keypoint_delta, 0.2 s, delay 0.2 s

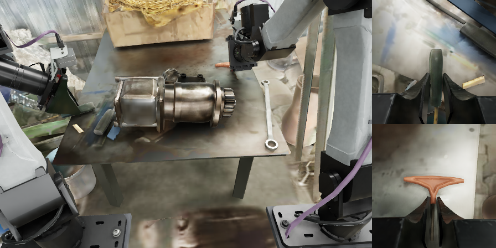R 140 407 693, -16 51 84, 98 0 19, 10. L -297 405 499, 70 64 32, 41 0 -91, 20. Camera 428, -2 69 73, 100 2 0

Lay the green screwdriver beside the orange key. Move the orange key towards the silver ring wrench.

R499500498486500497508500502 L510439500485506518500508481
